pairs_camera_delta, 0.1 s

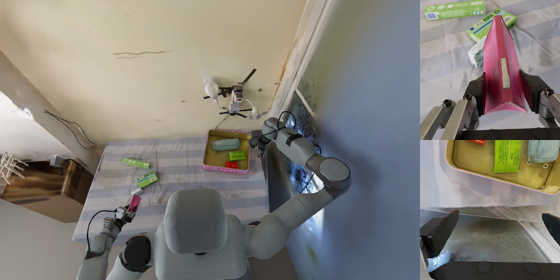R 282 53 1335, -1 34 94, -11 -93 34, 100. L -435 375 1261, 17 -29 94, 98 17 -12, 37. Camera 1357, -1 -53 -85

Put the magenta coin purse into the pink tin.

R: position x=+0 y=+0 z=+0 grip=+1 | L: position x=+1 y=-7 z=-8 rotation rx=+0.3 ry=+0.1 rz=+0.2 grip=-37
